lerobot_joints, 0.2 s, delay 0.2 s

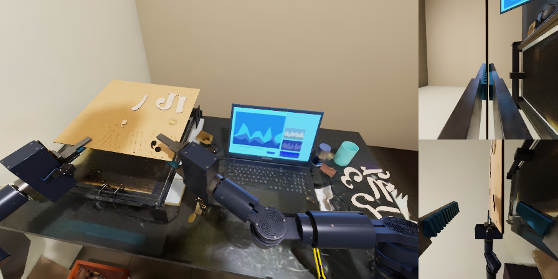R joints 148 -91 -3 85 -43 -36 6, 526 121 314, 61 79 6, 13 -2 -99, 89. L joints -70 -54 104 -130 6 2 60, 566 355 302, 85 -52 10, 11 -1 -99, 3. Torso joints 529. Base. Camera 152 3 687, 75 1 -66, 1 -100 1
{"right_j1.pos": 148.4, "right_j2.pos": -91.1, "right_j3.pos": -2.5, "right_j4.pos": 84.7, "right_j5.pos": -43.2, "right_j6.pos": -36.4, "right_j7.pos": 5.7, "right_grip.pos": 96, "left_j1.pos": -70.3, "left_j2.pos": -53.8, "left_j3.pos": 104.4, "left_j4.pos": -130.3, "left_j5.pos": 5.9, "left_j6.pos": 2.3, "left_j7.pos": 59.8, "left_grip.pos": 3, "t1.pos": 529.0, "forward.pos": 0.0, "left.pos": 0.0, "turn_left.pos": 0.0}

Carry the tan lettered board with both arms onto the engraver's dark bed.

{"right_j1.pos": 149.3, "right_j2.pos": -87.4, "right_j3.pos": -2.5, "right_j4.pos": 94.7, "right_j5.pos": -37.7, "right_j6.pos": -40.8, "right_j7.pos": 0.1, "right_grip.pos": 100, "left_j1.pos": -70.2, "left_j2.pos": -54.2, "left_j3.pos": 104.4, "left_j4.pos": -130.7, "left_j5.pos": 6.0, "left_j6.pos": 2.3, "left_j7.pos": 59.9, "left_grip.pos": 0, "t1.pos": 529.0, "forward.pos": 0.0, "left.pos": -0.1, "turn_left.pos": 0.0}
